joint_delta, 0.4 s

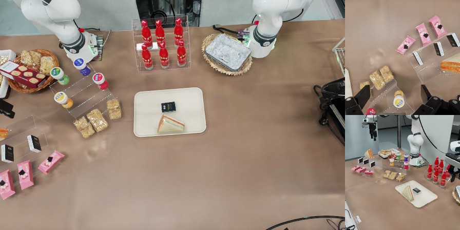R joints 0 -1 -2 -96 -1 97 3, 562 -24 447, 2 -4 -100, -8 -100 3, 87. Camera 842 548 1054, -37 -2 -93, 5 100 -4

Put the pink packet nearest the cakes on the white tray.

R495524496499506515506478
